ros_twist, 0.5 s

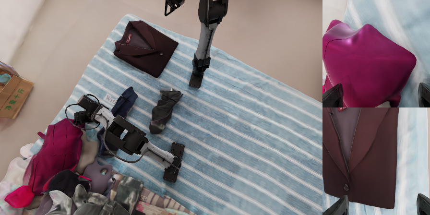R 258 -502 367, 41 31 -86, -22 -88 -42, 69. L 556 215 225, 65 48 -59, -47 -35 -81, 75. Camera 99 181 1073, 6 -20 -98, -96 -29 0

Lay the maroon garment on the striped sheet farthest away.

right_twist: {linear: {x: 0.000, y: 0.000, z: 0.000}, angular: {x: 0.00, y: 0.00, z: 0.00}}
right_gripper: {position: 0.070}
left_twist: {linear: {x: 0.019, y: 0.009, z: 0.001}, angular: {x: 0.00, y: 0.00, z: 0.00}}
left_gripper: {position: 0.075}
